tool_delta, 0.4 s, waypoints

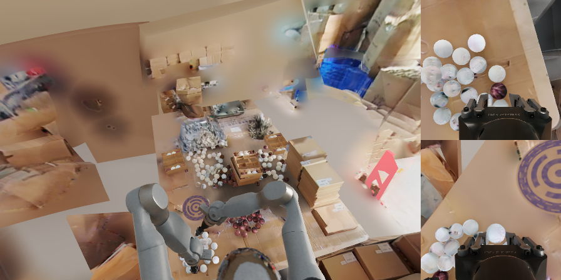R -105 1255 455, -40 92 -3, 58 28 77, 36. L -107 1251 276, 0 100 0, -5 0 -100, 41. Camera 1310, -2 71 71, 100 2 0

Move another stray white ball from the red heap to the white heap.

R499500505500500500489 L499501504500500505501
